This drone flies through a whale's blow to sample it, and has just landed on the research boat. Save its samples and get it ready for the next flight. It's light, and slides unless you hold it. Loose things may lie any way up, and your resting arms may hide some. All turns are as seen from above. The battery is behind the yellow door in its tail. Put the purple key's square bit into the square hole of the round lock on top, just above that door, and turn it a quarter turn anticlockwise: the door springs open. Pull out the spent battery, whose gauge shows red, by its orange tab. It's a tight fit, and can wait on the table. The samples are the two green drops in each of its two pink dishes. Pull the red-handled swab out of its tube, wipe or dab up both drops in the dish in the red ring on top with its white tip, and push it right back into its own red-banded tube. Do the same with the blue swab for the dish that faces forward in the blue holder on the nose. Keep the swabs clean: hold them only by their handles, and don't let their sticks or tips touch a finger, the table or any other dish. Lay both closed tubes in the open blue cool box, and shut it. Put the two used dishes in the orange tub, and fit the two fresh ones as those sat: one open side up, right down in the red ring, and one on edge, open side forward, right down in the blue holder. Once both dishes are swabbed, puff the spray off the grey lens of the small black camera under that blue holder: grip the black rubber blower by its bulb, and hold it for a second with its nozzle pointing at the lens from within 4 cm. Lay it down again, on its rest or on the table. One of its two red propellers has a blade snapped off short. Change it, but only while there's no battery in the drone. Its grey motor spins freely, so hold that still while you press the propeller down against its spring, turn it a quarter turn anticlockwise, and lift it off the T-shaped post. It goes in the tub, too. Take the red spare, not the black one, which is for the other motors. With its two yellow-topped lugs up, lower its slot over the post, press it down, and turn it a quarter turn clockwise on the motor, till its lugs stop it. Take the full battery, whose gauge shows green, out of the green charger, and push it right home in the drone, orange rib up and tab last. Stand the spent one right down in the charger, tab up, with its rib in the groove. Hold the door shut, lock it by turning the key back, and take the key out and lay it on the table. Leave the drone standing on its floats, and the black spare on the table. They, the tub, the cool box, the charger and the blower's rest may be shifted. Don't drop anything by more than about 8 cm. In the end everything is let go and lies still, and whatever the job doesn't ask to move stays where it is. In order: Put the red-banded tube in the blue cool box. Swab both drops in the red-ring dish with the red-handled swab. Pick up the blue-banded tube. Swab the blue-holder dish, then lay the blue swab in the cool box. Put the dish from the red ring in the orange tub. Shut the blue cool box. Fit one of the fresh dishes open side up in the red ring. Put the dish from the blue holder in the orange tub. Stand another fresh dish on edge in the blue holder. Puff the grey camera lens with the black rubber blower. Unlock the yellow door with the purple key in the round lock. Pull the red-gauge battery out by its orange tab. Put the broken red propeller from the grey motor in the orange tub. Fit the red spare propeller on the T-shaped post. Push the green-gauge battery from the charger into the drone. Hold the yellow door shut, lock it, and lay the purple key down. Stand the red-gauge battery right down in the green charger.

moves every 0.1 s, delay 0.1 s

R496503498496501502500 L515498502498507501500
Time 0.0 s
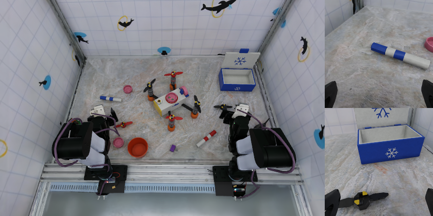C560 R594714373520525595598504479093 L421720372475534591596498528093

R492507495493503505500 L531496503495514503500
R494505496494504505500 L530494504496514503500
R494506495492506506500 L535493505494517504500
R495508495489508507500 L539497505491519505500
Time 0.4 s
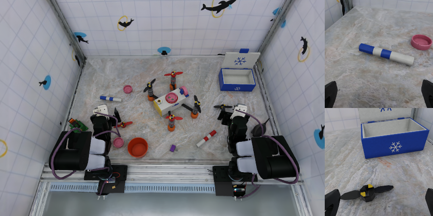C560 R591717370519532593597506478093 L428719372484536592598500517093

R496502497491507506500 L535497504492517504500
R496503495490508507493 L537496503492518505500
R496509490486509507493 L539497501490519505500
R495507491488508506500 L535495501492517504500
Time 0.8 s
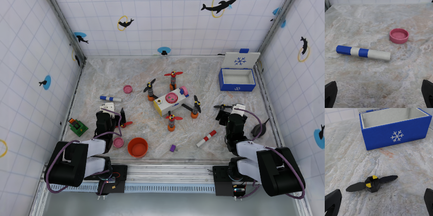C560 R587718369519542589596511474086 L439718373499543590600505499093

R495504489487509506495 L537490501492518504500
R494505485485510507495 L540491498491519505500
R495502487488509506500 L535490499493517504500
R494501483487510507494 L536487498493518504500
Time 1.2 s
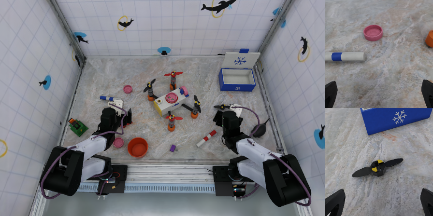C560 R583720366519553583594514470082 L448715373511548587598507484093

R493503479484511508494 L538488496491520505500
R494499482487509506500 L535487497493517504500
R494497480486510507494 L537484496493519504500
R493499475484511507494 L539487493492520505500
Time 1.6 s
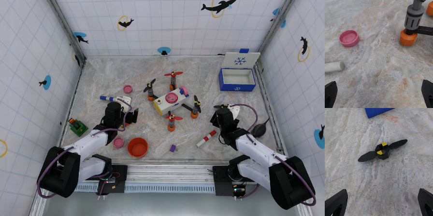C560 R578721361518567572591517462074 L459712373523556580594509466093

R494497479487510505500 L534488494493517504500
R492497477486510506495 L537489492492519504500
R492501472482511506495 L538492489490520505500
R493500476484509505500 L534491490491518504500
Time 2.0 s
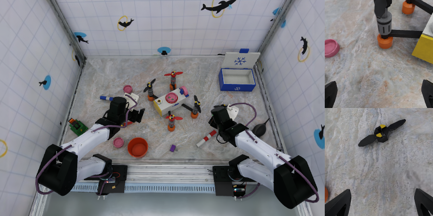C560 R574720355517577562587518453067 L470708372534562570586510450093

R490499474484509506494 L537488492491519504500
R487500469482509507494 L539489492490520505500
R489500473484508506500 L534491494492518504500
R487498472483509506494 L535491498492519504500
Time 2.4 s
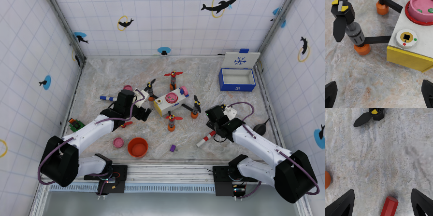C560 R569720350515585551583518447061 L480704372542568561577509437093

R486498469481510507495 L536493502491521504500
R488498473483508505500 L533493503492518503500
R486497472482509506500 L532498504492520503500
R486498470481509505500 L528504502491521504500
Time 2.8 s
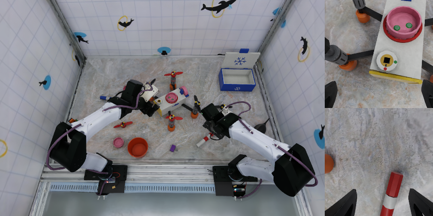C560 R563719344510592537576517438056 L490702375548574548565506424093

R486496472483507505500 L526505503492520503500
R488496474484507504500 L517503497494514502500
R490497476484507503500 L509500492496509501500
R491497478485507503500 L506497493498506500500
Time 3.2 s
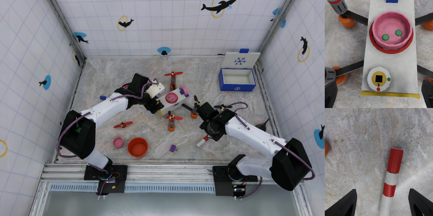C560 R557719339505597524572513431056 L495704377551578537555504417093

R492497480486506502500 L506496495498505499500
R495496481488504501500 L506495496499505499500
R496497483488504501500 L506495497499504499500
R497498484487505501500 L506497498499503499500
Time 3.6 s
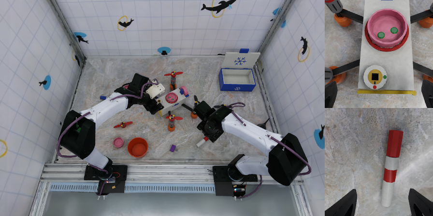C560 R554719337501599515568510427056 L495703377552578535553503415093

R496499484486505502500 L504500498
R496499484485506502500 L502502498
R499497486488505501500 L501501498
R502496488491504500500
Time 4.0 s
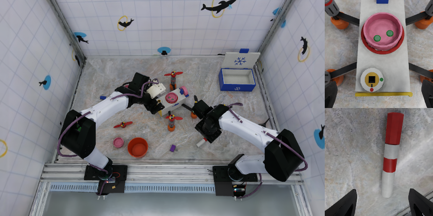C560 R551720335498600507566506425056 L496703376553578533551502414093

R504495490493503499500
R505495491494502498500
R506495491494502497500
R506495492495502497500
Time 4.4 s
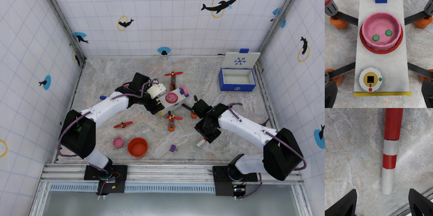C560 R551720334497600504565505424056 L496704376553578533551502414093

R506497492495502497500
R506499493496501498500
R504500494497500498500
R502500497
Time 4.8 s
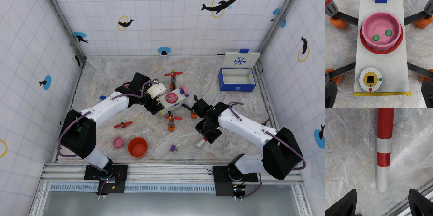C560 R552719333499600501564501423056 L496704376553578533551502414093

hold
hold
hold
hold
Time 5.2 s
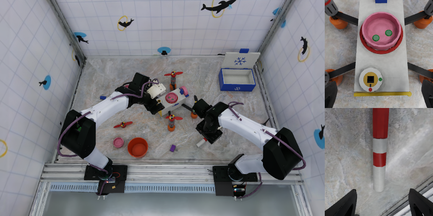C560 R552719332500600499564500423056 L497704376553578533551502414093

R496508503502500501500 L507506504502501499500
R492516505502501502500 L515512508504502498500
R492523504502502502500 L519518511504501499500
R493528503502503502500 L518522514503500499500
R495529500502502502500 L514522514
R494525501502502502500 L511518514502498499500
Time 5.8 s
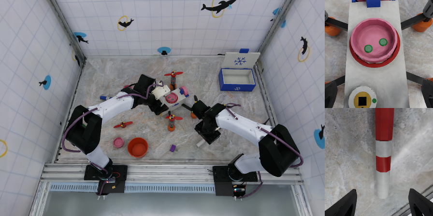C560 R551724333500600499562500421056 L502709377555577532548503412093

R494521501502502502500 L509514512502497499500
R495519501502501502500 L506511509502497499500
R497518500 L504508507501497500500
R499518499 L501508506500497500500
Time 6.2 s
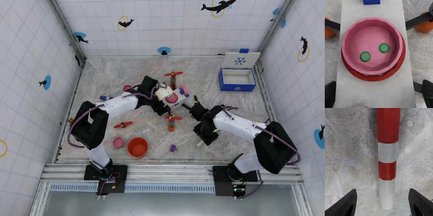C560 R550729333499600500560501420056 L505713379555577532547503412093

R499516499 L500509505500497500500
R500515497 L500507505500497500500
R501514496500500500500 L500504505501497500500
R502514495 L499504505500497500500
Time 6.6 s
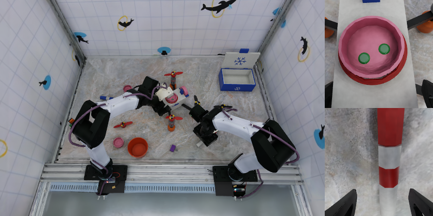C560 R550731333499600500560501420056 L506714379555578531547502412093

R502512495 L499504505500497500500
R502510496 L499504505500497500500
R501508496 L499503505501497500500
R501508497 L499502505501497500500
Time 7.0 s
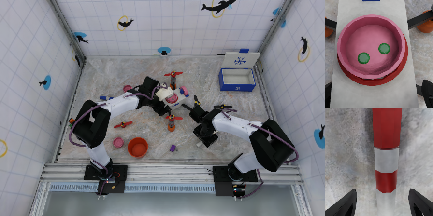C560 R551733333499600500560500420056 L506715379555578531547502412093

R501508497 L499501504
R501508496 L499502502
R501506497 L499503500
R499503499 L499502499
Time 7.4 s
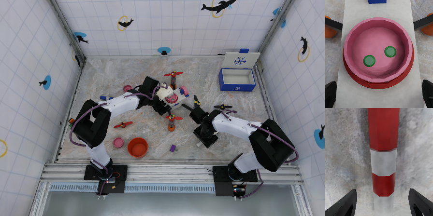C560 R551734332499600500560500420056 L506715381554577533550503413093

L499502498
L499502498
L499502498
L499502498
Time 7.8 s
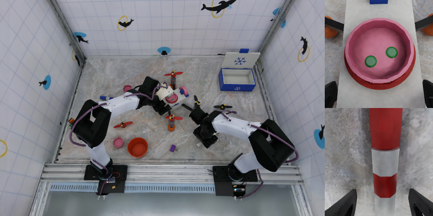C560 R551734332498600501560501420056 L506715381554577533550503413093

L499502498
L499502498
R501500499499500499460 L499502498499500500460
R501500499499500499460 L499502498499500500460
R501500499499500499463 L499501499500500500460
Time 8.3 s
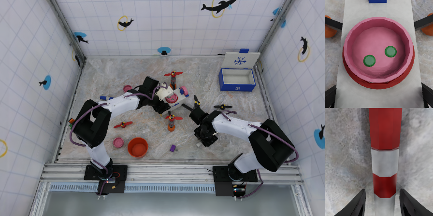C560 R551735332499600500560501420028 L506715381554577533550502413074

R501500499499500500480 L499501499500500500460
R501500499499500500481 L499501499500500500460
R501500499499500500481
R501500499
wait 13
R500491499 L496501498500503500490
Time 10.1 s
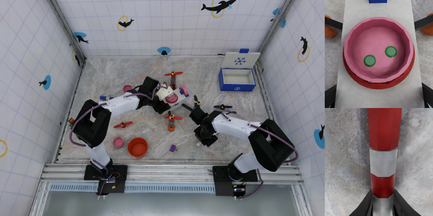C560 R551735332498600500560501420020 L506715381554577533550502413074

R500482499 L493501498500506501490
R499474501 L491501497500509500490
R497469506503500501490 L489501496500512500490
R497473508505500501490 L490501496500511501490
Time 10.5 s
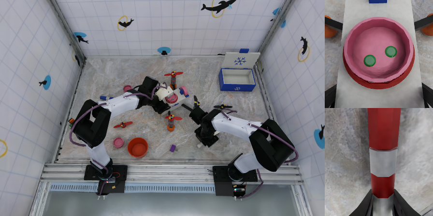C560 R551731330500600495560496420019 L505715381556577532547502412074

R498480507506500501490 L489501496499512501490
R499487506505500501490 L489501495499513502490
R499489508506500501490 L487501495499515502490
R497490510506500502490 L487501495499515502490
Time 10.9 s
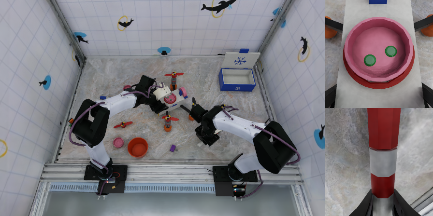C560 R552728329501600494560495420019 L503715380558576528541502409074

R496490511507500502490 L487501495500516502490
R496490511507500503490 L488501495500516502490
R496491510506500502490 L488501496500516502490
R498494509505500501490 L489501496500516502490
